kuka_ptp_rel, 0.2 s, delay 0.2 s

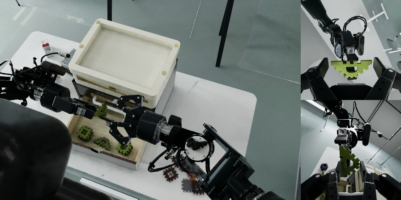R joints 90 -59 -4 114 62 20 -21, 299 -2 451, 12 98 -18, 86 -1 50, 40. L joints -64 51 -13 -102 54 -27 -41, 281 12 443, -6 -100 -2, 50 -2 -87, 87. Camera 7 -235 1115, 47 17 -86, 35 -94 0

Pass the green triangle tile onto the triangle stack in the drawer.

R: GRIP(28.5)
L: PTP_REL {A1 0.63, A2 -0.17, A3 -0.86, A4 -0.18, A5 0.12, A6 -0.24, A7 0.31}
L: GRIP(87.7)
